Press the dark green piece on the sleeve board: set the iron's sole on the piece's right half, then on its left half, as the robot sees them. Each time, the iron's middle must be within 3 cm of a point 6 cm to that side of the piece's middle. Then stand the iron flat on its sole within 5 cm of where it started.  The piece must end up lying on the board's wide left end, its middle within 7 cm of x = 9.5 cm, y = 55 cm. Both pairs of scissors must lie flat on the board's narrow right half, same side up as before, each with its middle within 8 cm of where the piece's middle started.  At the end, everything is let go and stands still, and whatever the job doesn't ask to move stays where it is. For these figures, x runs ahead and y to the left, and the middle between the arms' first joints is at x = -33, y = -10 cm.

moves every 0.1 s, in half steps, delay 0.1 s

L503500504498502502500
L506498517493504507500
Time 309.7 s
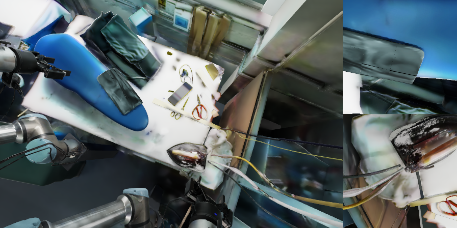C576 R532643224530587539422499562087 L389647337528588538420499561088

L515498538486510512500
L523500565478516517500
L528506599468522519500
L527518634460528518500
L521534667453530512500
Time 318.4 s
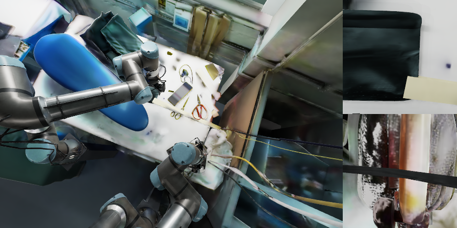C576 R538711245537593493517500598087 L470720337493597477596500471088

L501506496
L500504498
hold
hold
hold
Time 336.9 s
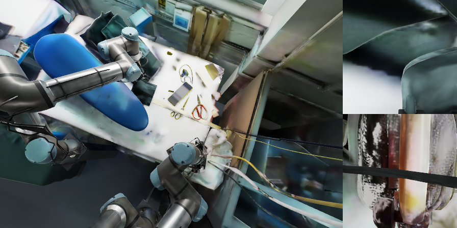C576 R538711245537593493517500598087 L441729358488593465595500468009

L504490501
L504494501
L502494502
hold
hold
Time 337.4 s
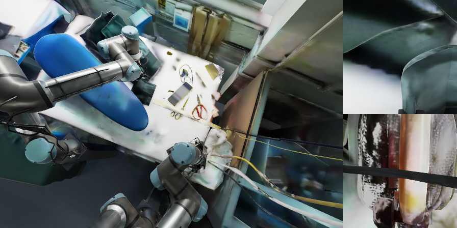C576 R538711245537593493517500598087 L442728358488593465595500468009

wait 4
L508494497
L517486494
L525480491
L523482491
L527478490
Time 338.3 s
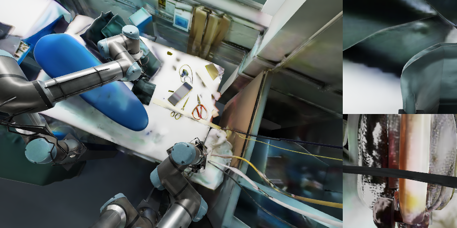C576 R538711245537593493517500598087 L443726358488593465595500468009

L529476490
L531472490
L533472489
L533472487
L535472487
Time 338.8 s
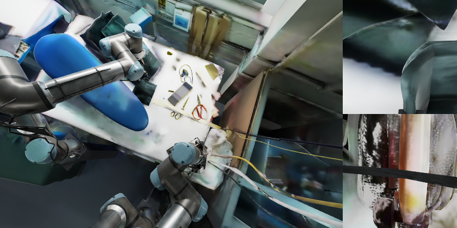C576 R538711245537593493517500598087 L447722356489593465595500468009

L535472487
L535472487
L535474487
L537474487
L537474487
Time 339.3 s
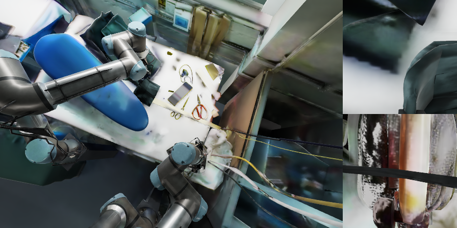C576 R538711245537593493517500598087 L453717354489593465595500468009

L535474487
L535474487
L537474487
L537474487
L537474487
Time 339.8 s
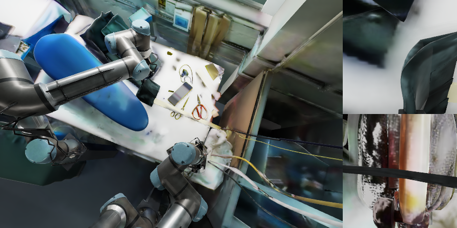C576 R538711245537593493517500598087 L458713353489593465595500468009

L537474487
L537474487
L537474487
L535476487
L537476487
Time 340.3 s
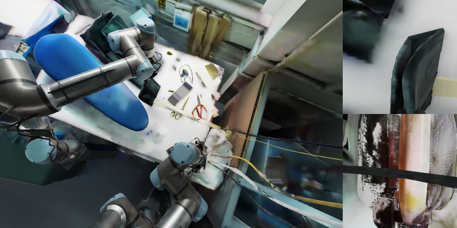C576 R538711245537593493517500598087 L463708351489593465595500468009

L537476487
L537476487
L537478487
L537478487
L537476487
